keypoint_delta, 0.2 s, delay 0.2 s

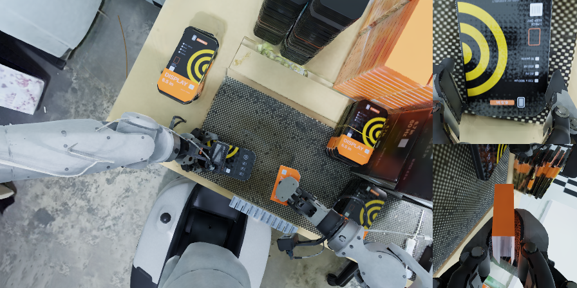R 160 590 -113, -68 45 58, -47 -87 13, 14. L -20 686 -45, 60 78 -15, -31 5 -95, 88. Camera 708, 0 100 -3, 100 0 0

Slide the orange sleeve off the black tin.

R538485469499500499503508499 L520496491471520521465523495
